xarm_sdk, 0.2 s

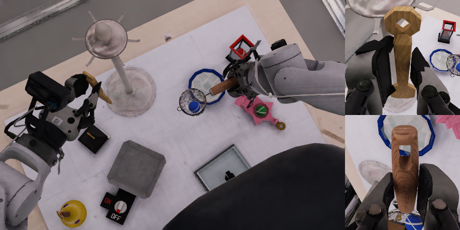R 396 -237 144, 33 15 -93, -94 -2 -34, 23. L 464 71 377, 51 -82 -25, -85 -53 2, 14. Camera 195 35 1134, 19 -10 -98, -45 -89 0
right.set_servo_cartesian([396.2, -236.9, 144.4, -159.9, 7.7, -86.2])
right.set_gripper_position(159)
left.set_servo_cartesian([464.0, 71.4, 376.9, 176.1, -75.2, -54.1])
left.set_gripper_position(97)

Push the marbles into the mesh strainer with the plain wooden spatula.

right.set_servo_cartesian([406.8, -257.5, 128.5, -161.5, 7.6, -89.3])
right.set_gripper_position(60)
left.set_gripper_position(0)
